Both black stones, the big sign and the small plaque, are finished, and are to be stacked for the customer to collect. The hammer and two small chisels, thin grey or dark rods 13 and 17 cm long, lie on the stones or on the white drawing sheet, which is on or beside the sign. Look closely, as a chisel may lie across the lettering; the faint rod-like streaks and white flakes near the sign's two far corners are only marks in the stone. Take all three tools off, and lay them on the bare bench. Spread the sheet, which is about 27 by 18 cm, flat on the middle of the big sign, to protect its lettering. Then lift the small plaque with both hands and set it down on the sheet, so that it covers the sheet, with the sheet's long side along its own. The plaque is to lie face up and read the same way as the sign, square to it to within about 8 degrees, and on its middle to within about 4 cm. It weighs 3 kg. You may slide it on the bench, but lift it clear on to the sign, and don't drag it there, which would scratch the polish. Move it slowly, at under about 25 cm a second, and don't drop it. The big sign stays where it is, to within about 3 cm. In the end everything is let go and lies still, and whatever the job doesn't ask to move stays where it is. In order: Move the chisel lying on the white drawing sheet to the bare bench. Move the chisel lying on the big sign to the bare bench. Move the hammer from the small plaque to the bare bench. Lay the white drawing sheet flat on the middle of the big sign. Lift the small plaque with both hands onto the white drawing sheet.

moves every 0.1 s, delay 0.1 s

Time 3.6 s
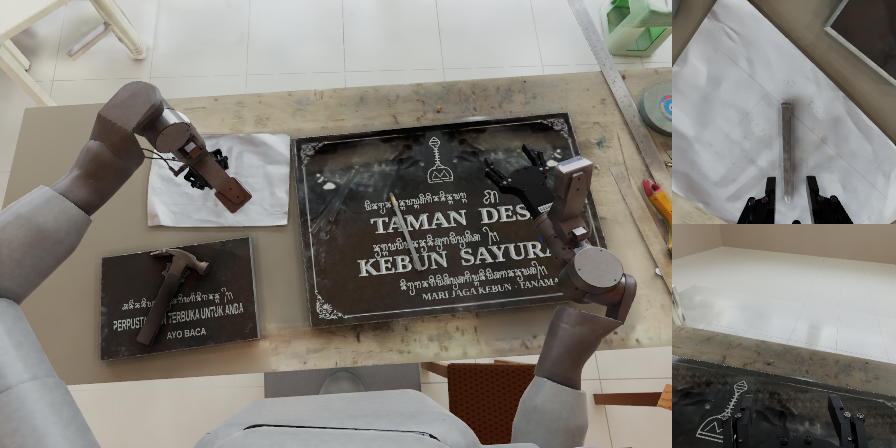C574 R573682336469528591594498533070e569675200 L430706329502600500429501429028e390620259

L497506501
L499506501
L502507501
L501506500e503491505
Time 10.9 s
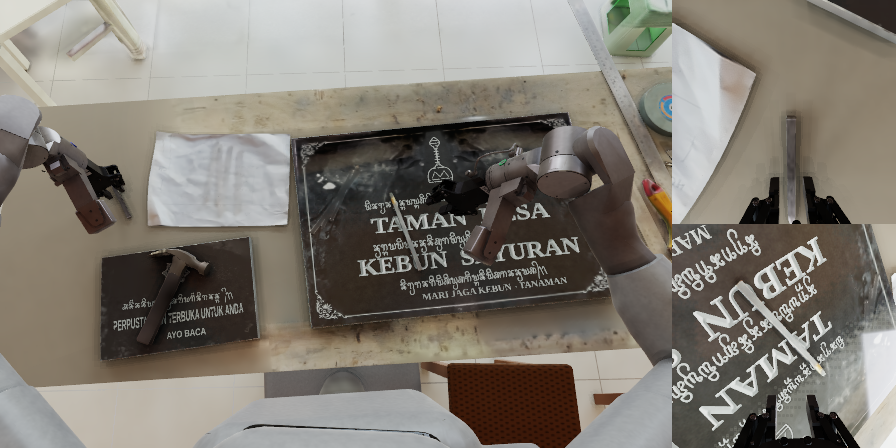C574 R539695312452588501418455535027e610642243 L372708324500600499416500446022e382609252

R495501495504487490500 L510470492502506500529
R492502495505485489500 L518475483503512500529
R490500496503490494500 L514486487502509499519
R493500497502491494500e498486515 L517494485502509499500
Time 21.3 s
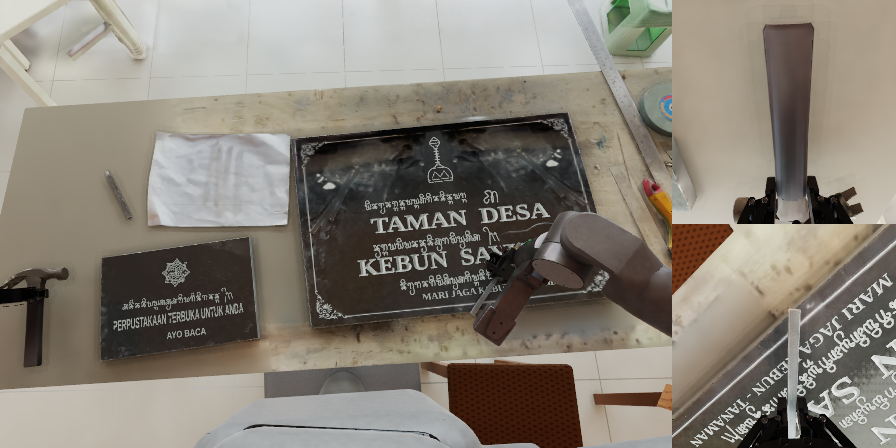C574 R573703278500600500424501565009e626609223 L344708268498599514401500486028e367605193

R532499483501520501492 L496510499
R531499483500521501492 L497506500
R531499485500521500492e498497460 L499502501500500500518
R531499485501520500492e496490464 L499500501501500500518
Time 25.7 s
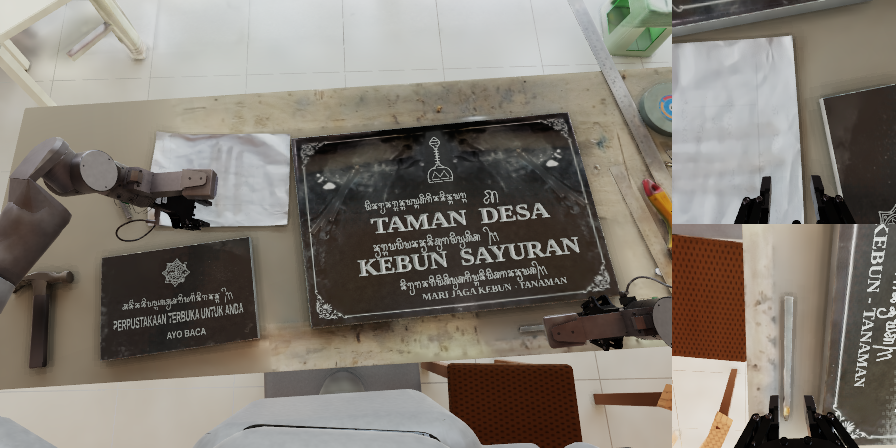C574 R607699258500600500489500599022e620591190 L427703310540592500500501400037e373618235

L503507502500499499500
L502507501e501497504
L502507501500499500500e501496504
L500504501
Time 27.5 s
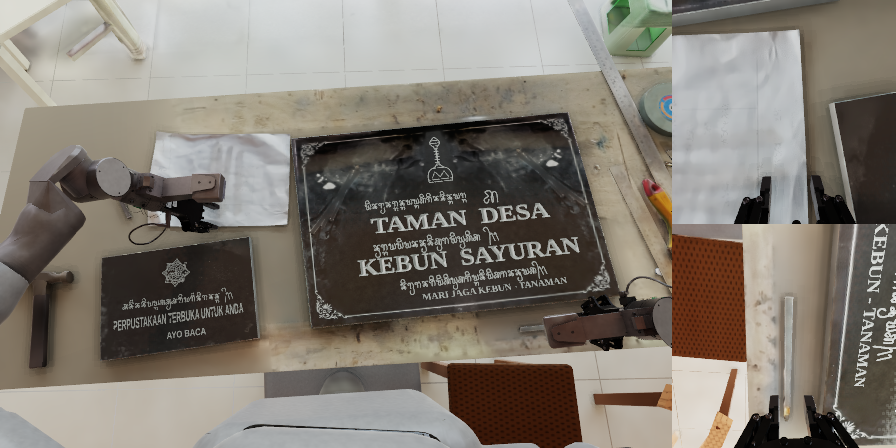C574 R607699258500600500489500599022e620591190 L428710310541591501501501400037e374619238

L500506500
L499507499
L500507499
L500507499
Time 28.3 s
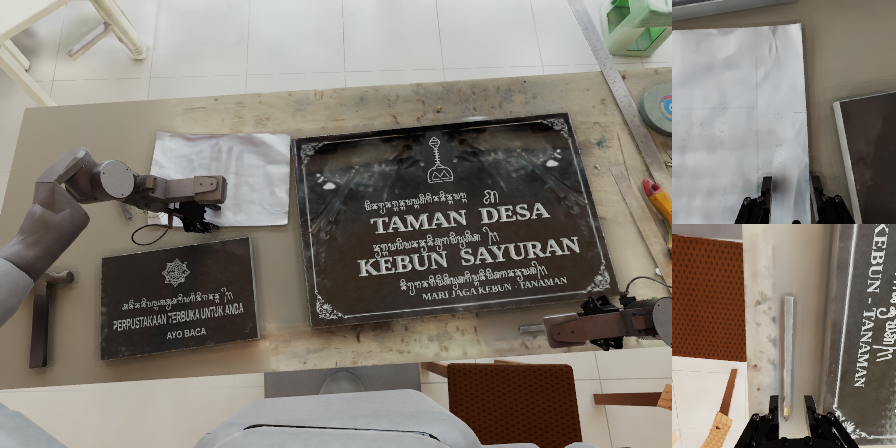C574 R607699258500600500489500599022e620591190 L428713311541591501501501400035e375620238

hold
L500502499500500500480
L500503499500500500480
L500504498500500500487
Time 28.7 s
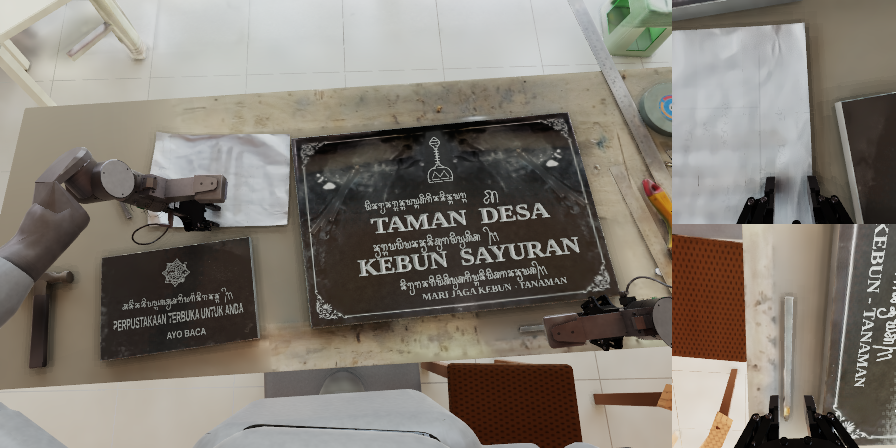C574 R607699258500600500489500599022e620591190 L429713311541591502501501400018e375620238

L500505499
L500504499500500500484
L500503498499500500484
L499503499499500500492
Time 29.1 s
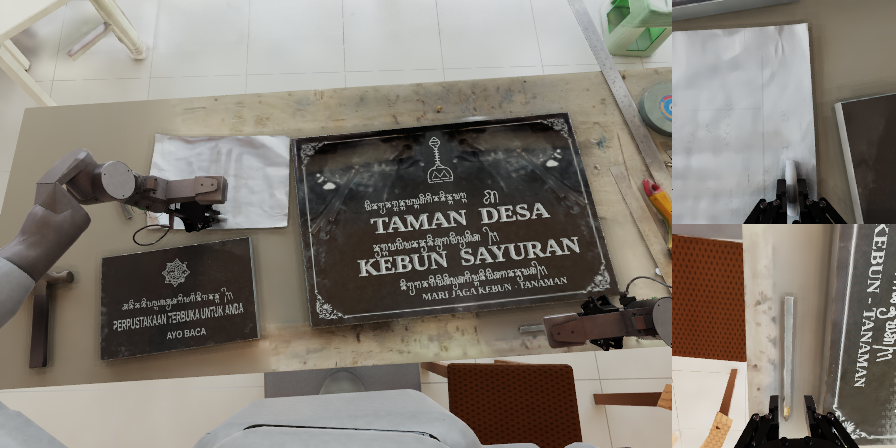C574 R607699258500600500489500599022e620591190 L429714311541591502501501400009e375621238

L499502499500500500493
L499502499500500500493
L499502499500500501493
L499502499
L499502499
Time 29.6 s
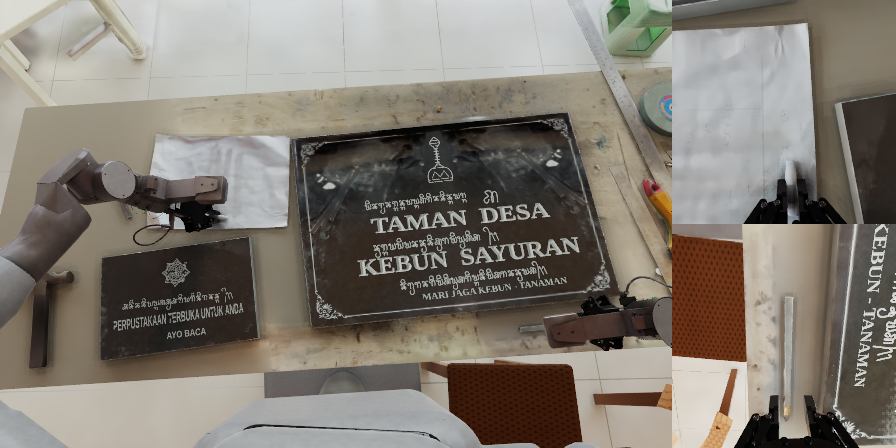C574 R607699258500600500489500599022e620591190 L429714311541591502501501400009e375621238

L499502499
L499502499
L499502499
L499502499
L499502499
L499502499
L498478502501500500493
L497455506503500500493
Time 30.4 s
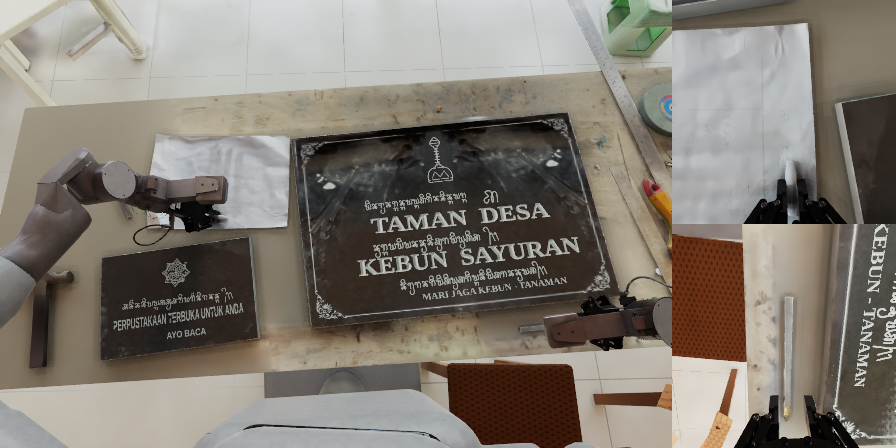C574 R607699258500600500489500599022e620591190 L429712310541591501501500400009e374619238

L496440512505500500493
L497439512505500500492
L498439512505500500492
L498439512505500500492
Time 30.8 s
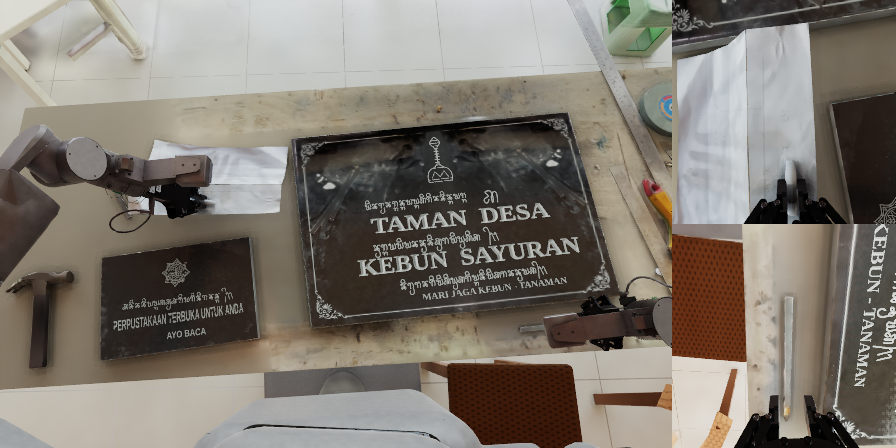C574 R607699258500600500489500599022e620591190 L427689314541591506501505400009e372613235

L497439512505500500492
L497439511505500500492
L507445513505500500492
L516451516504499500492
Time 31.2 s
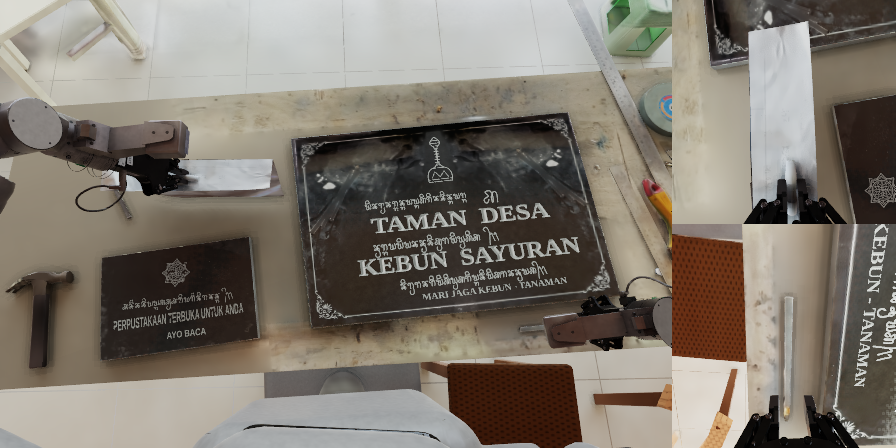C574 R607699258500600500489500599022e620591190 L427666318540591511502511401009e372608235

L529472515
L534489514501499500492
L534499511e510490521
L535499510499500500492e511488522
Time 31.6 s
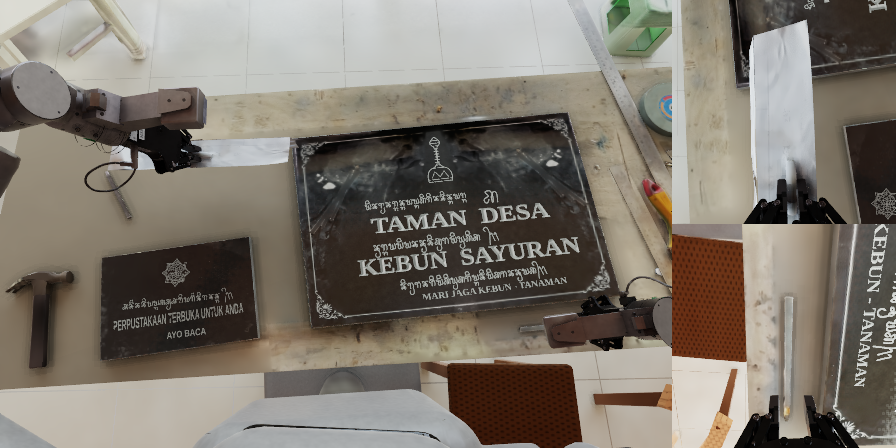C574 R607699258500600500489500599022e620591190 L440659323541590512504512401009e375605242

L534499511499499501492
L534499511
L534500511500499499492
L535500512499498499492
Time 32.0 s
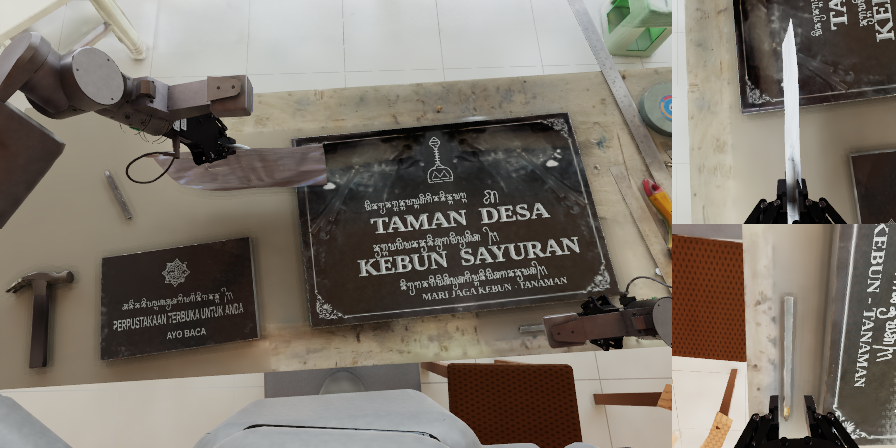C574 R607699258500600500489500599022e620591190 L453659327540591512506511401009e381602251

L534500511e518492522
L535499511e519491522
L532500512500499501492
L533500511499498500492
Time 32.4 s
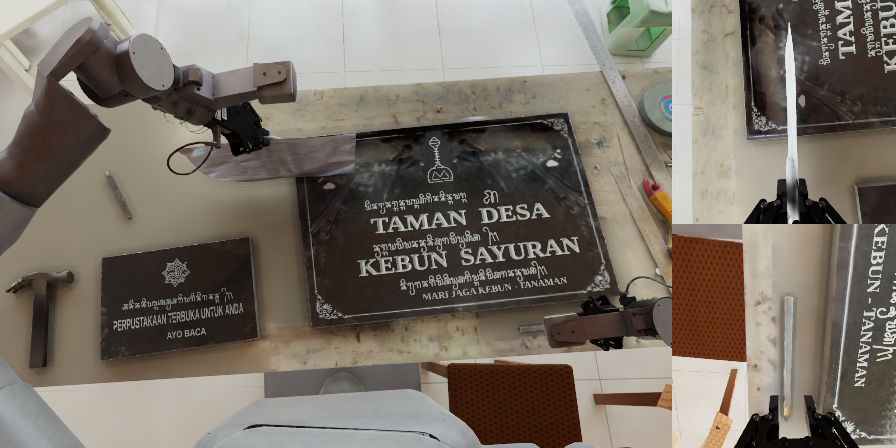C574 R607699258500600500489500599022e620591190 L467659331540591512508510401009e389601259

L534499511
L535499512499499499492
L535499511
L535500511499498500492
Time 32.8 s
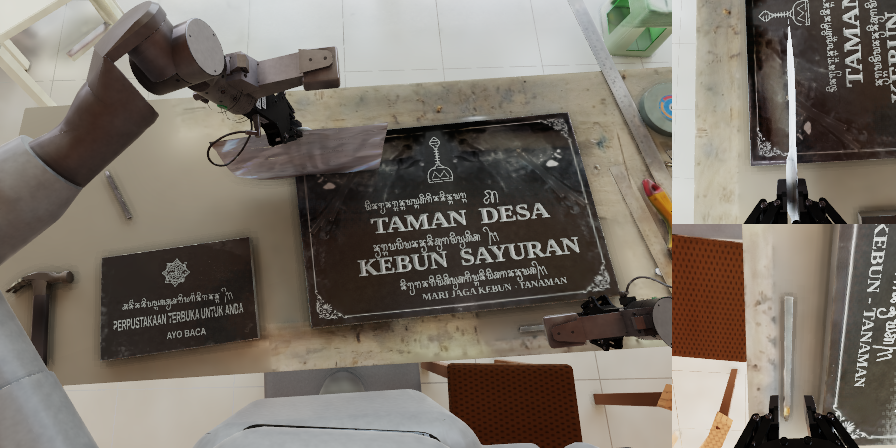C574 R607699258500600500489500599022e620591190 L481659335540591511510508401009e399601267

L536500511
L535500511
L534500511499499499492
L535500510499498499492
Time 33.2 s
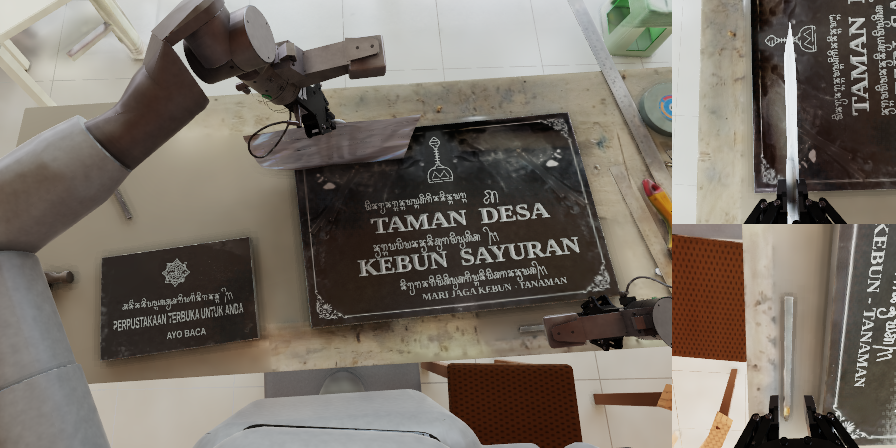C574 R607699258500600500489500599022e620591190 L494659339540591511512507401009e410601273

L535500510
L532506497499499499492
L529512486
L526514481
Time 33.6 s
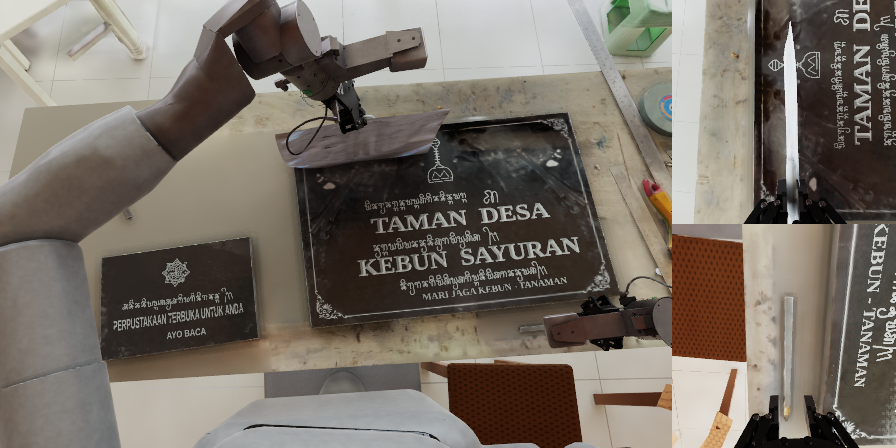C574 R607699258500600500489500599022e620591190 L507662338540591512515506401009e419603276

L524514476499501499492e503509501
L521515473e500511500
L517517473499501499492
L519518473
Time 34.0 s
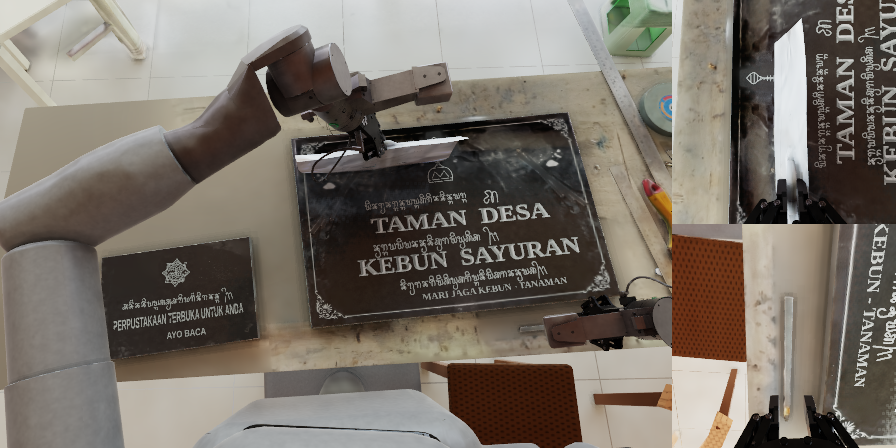C574 R607699258500600500489500599022e620591190 L515668328541591510514505401009e421609277

L520519474
L521518474498501499492
L522519474e507515500
L523520477e509514500
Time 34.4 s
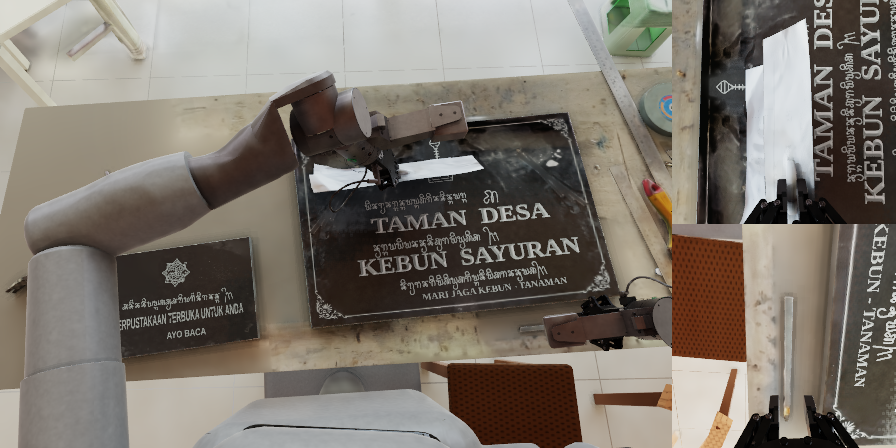C574 R607699258500600500489500599022e620591190 L522675319542590509515503401009e423617277

L521522478499501499492
L522523478
L523523479
L524522479e514512500
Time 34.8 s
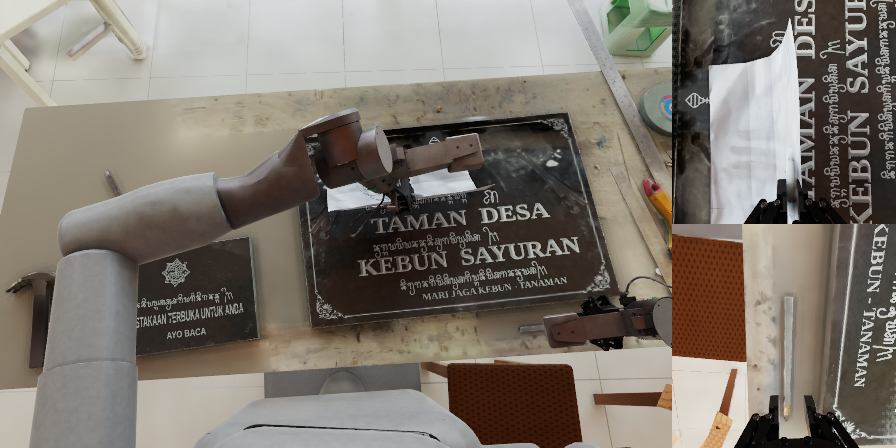C574 R607699258500600500489500599022e620591190 L530684311542590509515503401009e427624276

L524522480e514509500
L521524483500500500492
L521523482
L522524480e516511498
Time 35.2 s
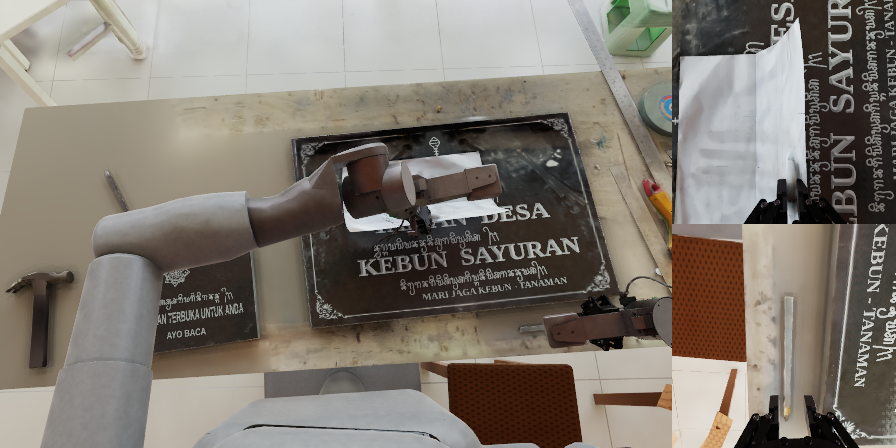C574 R607699258500600500489500599022e620591190 L538693304543590509515503401009e433629275

L523523481498500499492e517507499
L519522485
L512514490
L510512491
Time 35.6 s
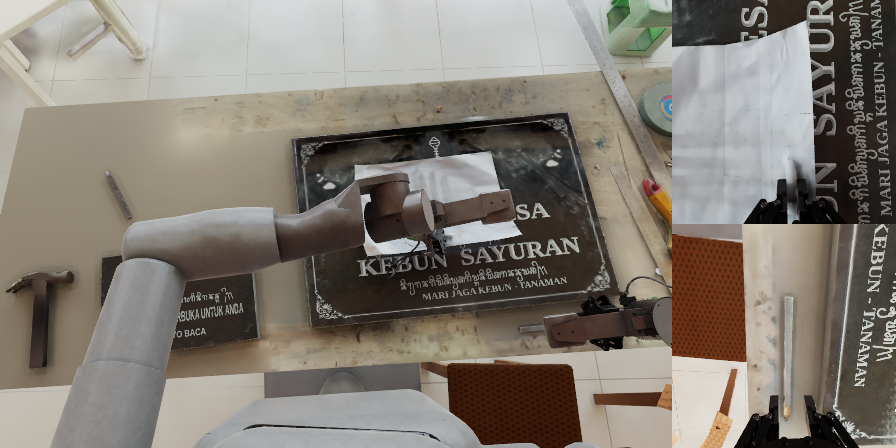C574 R607699258500600500489500599022e620591190 L545701297543590507514501401009e439633274

L510511492e508497501
L510511491e508494502
L507509496
L506507496
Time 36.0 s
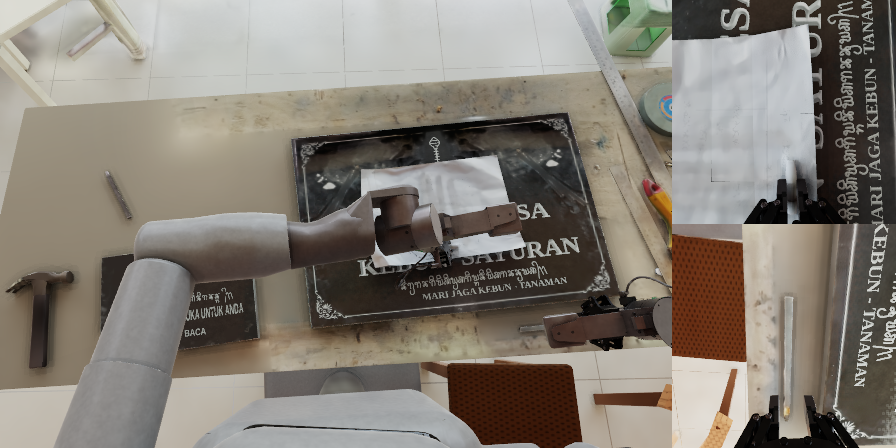C574 R607699258500600500489500599022e620591190 L549705294543590507515501401009e442633274

L505506495
L505505496e503494502
L504505497e504492503
L503504499
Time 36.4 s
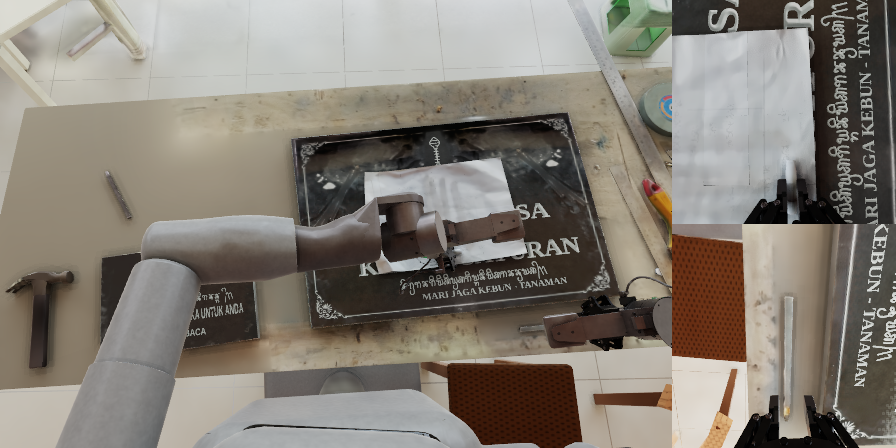C574 R607699258500600500489500599022e620591190 L551707292543590507515500401009e444633274

L503504498
L503502498
L502501499
Le500495502
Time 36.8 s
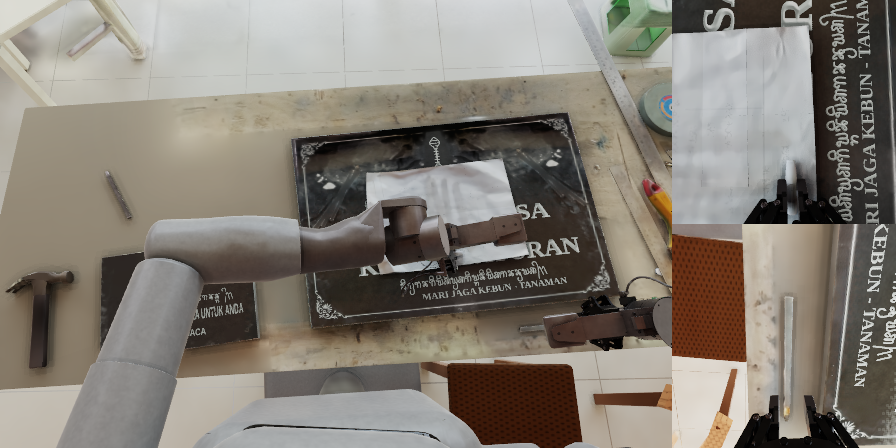C574 R607699258500600500489500599022e620591190 L551708292543590507515501401009e445632274

Le500495502
hold
hold
hold
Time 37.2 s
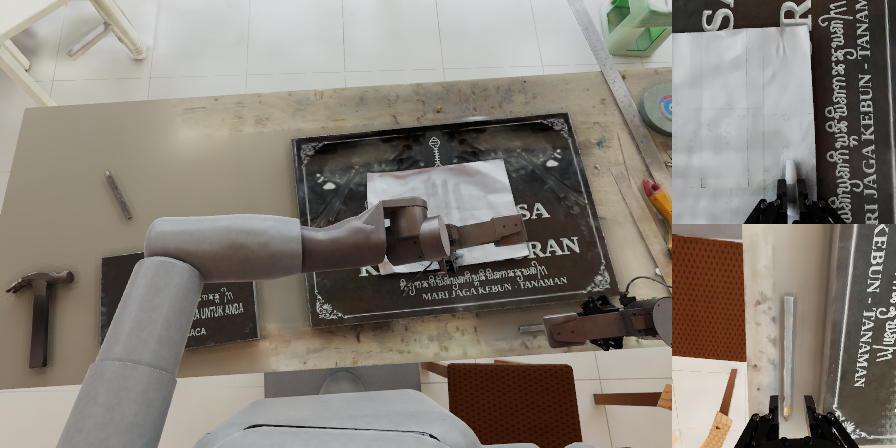C574 R607699258500600500489500599022e621591191 L552708291543590507515501401009e446631274

hold
R486497505500502501505 L500499500500500499516
R472495510500503501505 L500498500500500499516
R464494514500502502500 L499496500500500500513
R463493514500502502500 L499495500
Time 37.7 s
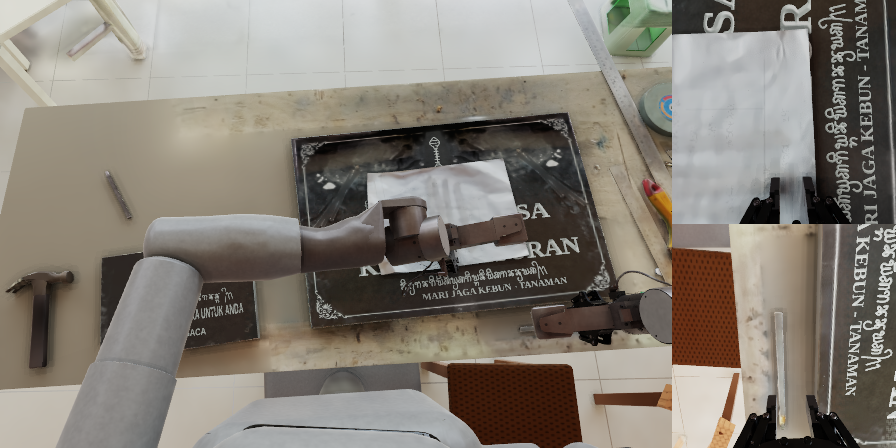C574 R599698261499600499494501600027e622593194 L552708291544590507515501401023e445630275

R467493513500502502500e506505521 L492483500500501500500e491485505
R470494511500501502500e505504521 L484473499e483477508
R478497508500501501500 L483472503502502501500
R478497507500501501500 L476484501502503502505
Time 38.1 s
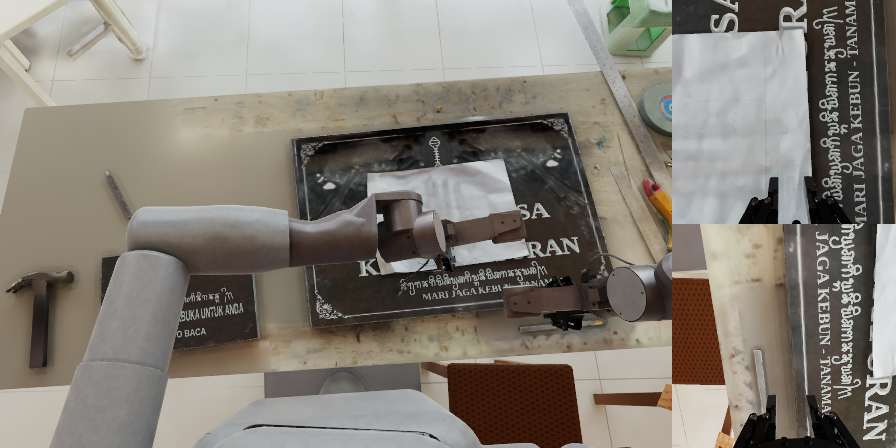C574 R588695266497600499497501600027e625596202 L547700291543590507513501401023e440625277

R476496508500502501500 L468493498501504502505
R475495509 L463499499500503502500
R475495509500501502500 L463500499500503502500
R475495509500502502500 L463500498501504502500e470477498
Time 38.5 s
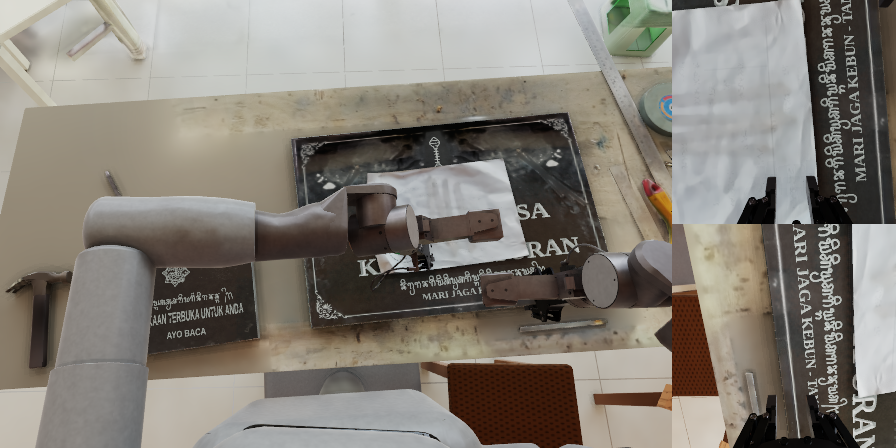C574 R579694270496600499501501600027e626600209 L534698291541591505508502400027e430619277

R477495509 L464500498501504502500e472476497
R476495509500501501500 L462500498501504502500
R475495509500502502500 L461500499501503502500
R475495509 L463500498501503502500
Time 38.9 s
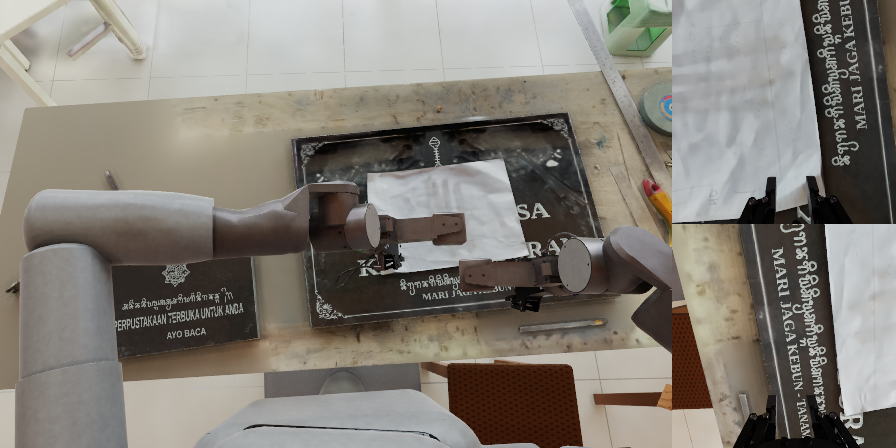C574 R570692274494600499504502600027e626605218 L520698291539592504503503400027e418612276

R476495509500501501500 L464500498501503502500
R475495509500502501500 L463500497500503502500
R476496509500502502500 L463500498500503502500
R476496507500502502500 L463500498501504502500
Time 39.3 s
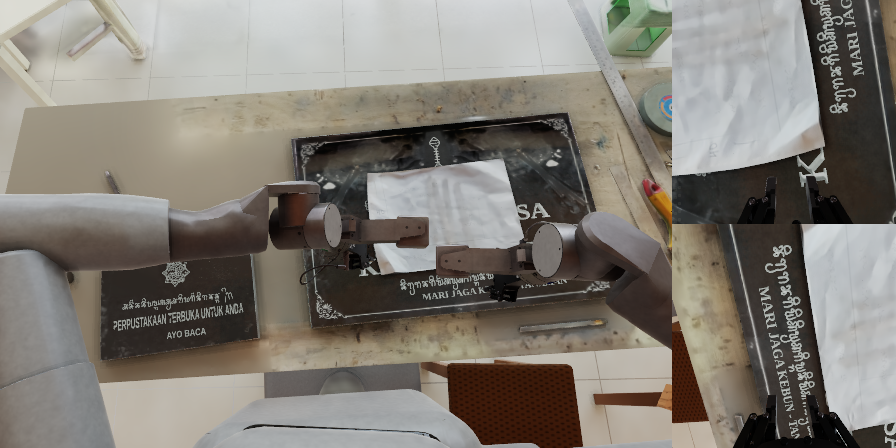C574 R560691277493600498507502600027e625609227 L506698291537593503498504400027e408606272

R476496507 L462500497501504502500
R475496507500501501500 L463500497500503502500
R475496506500502502500 L463500498500503502500
R474496505500502502500 L463500498501503502500
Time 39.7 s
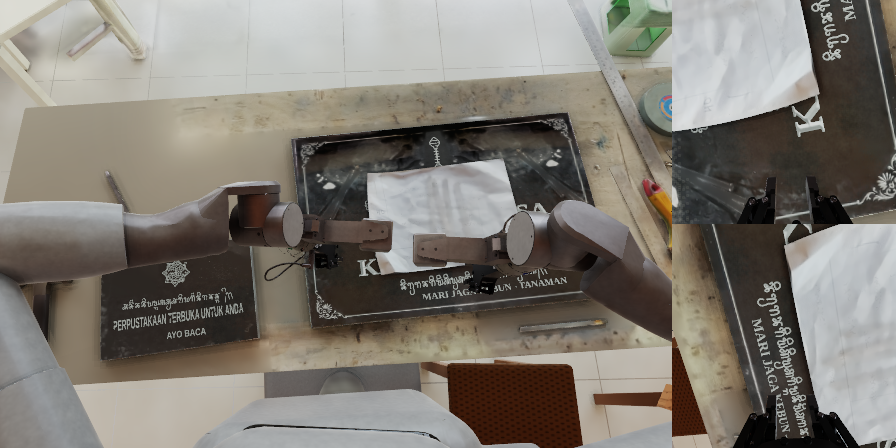C574 R551690280491600498511503599027e623614237 L491698291535594502492505400027e398601266

R475497504500502501500 L463500497501503502500e475495479
R475498503500502501500 L464500496500503502500e476497478
R474498503500502502500 L464499496500502501500
R476498502500502501500 L465499497500503501500
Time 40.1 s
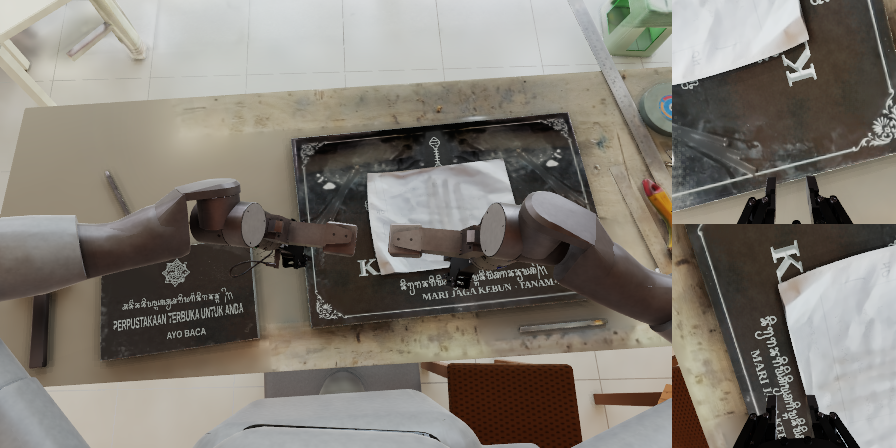C574 R540689281487599497514504599027e619613247 L477698291533595502487507401027e389598259

R479497504501503499500 L464500497500503502500
R479495506502503498500e480464532 L462500498500503502500
R479496506502502499500e480476526 L464500497500503502500
R478498502501502500500 L464500497501503502500e481504473
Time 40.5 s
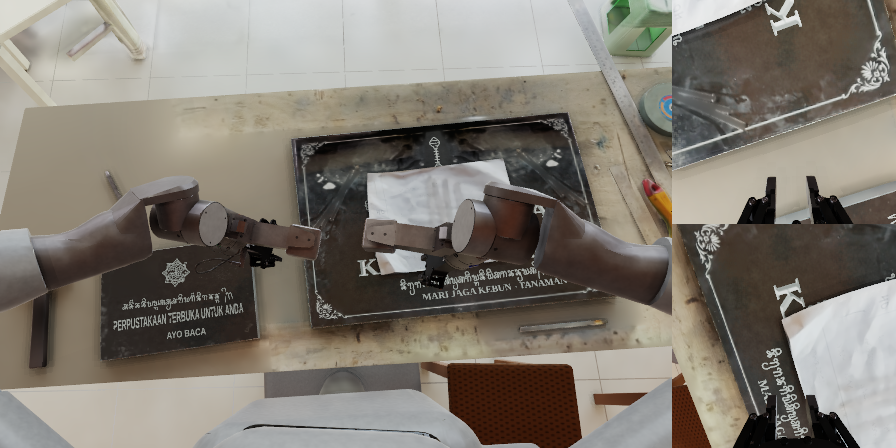C574 R531688281487599498518504598027e613604258 L462698291530595501482507402027e382596250

R477500499501502501500 L464500497501503501500e481508471
R476500497500502501500 L466500496500502500500
R476501495e481497518 L465500497500502501500
R476501495500502501500 L463499498500502502500
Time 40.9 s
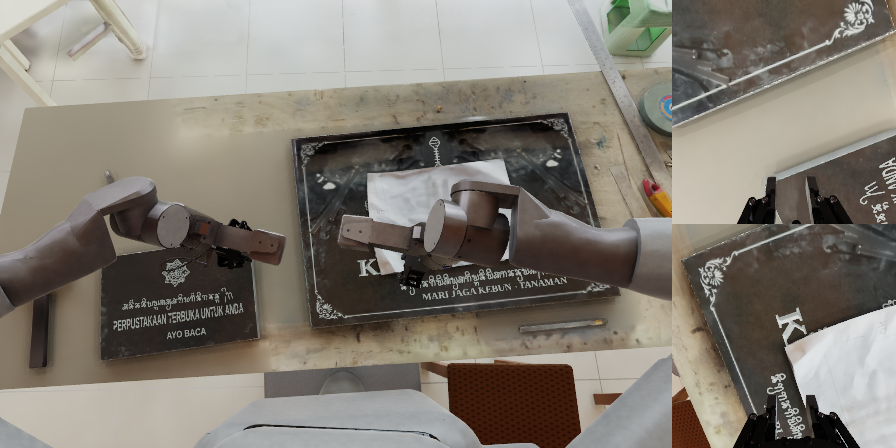C574 R521688281486599499522505598027e606602266 L448698290528596501477508403027e375597240

R477501495 L464500499500502502500e488510473
R476501493500502502500e479490516 L464500499501503502500e488513472
R475502492499502502500e476484516 L464500498501502501500
R480502494500502500500 L465500498500502501500
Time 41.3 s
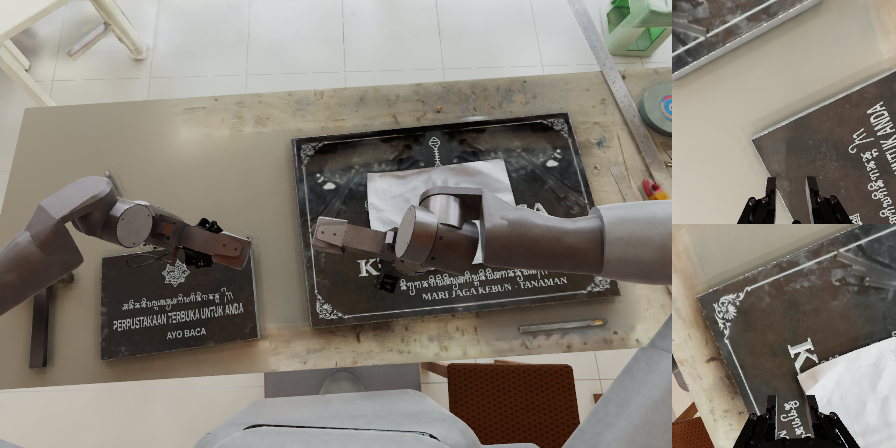C574 R511689278483599498525506597027e598600273 L433698290525597500472508404027e370600231

R479502493 L464500498500502502500
R478503490500502501500 L463500498501503502500
R479503490e473485512 L464500498501503501500e495509478
R480504489499502500500e472484511 L463500498500502501500e496509480
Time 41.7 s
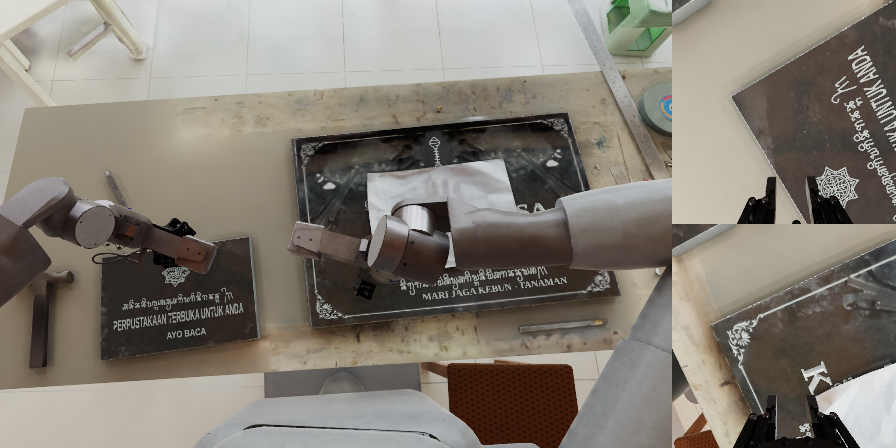C574 R502690275481598498528507596027e589597279 L419698290523597500466508406027e368601223

R480504491501502500500 L463500498500502502500
R480504490501502501500 L464500498501502502500
R481504487499502501500 L464500498501502502500
R480504486 L462500498500503502500
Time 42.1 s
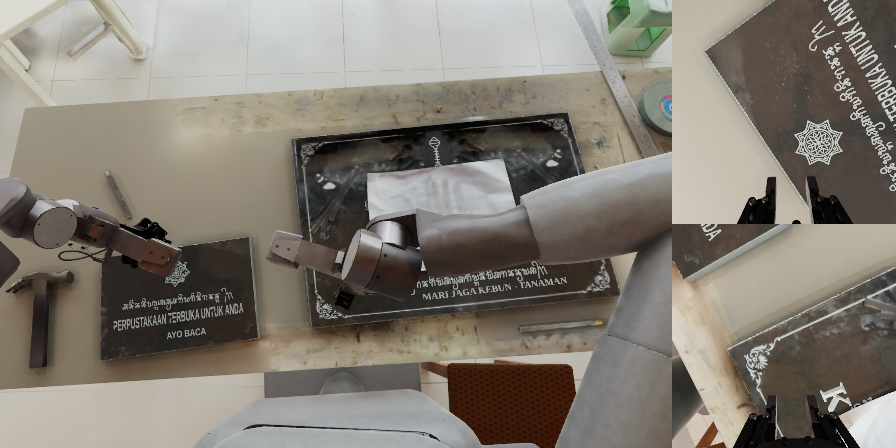C574 R494691271481598499532507594027e579595283 L405698290520598500462508408027e367603217

R479504487500502501500 L463500498500503502500
R479504487 L463500498501502502500
R479504486499502501500 L462501497501502502500
R479504487 L463501496500502502500
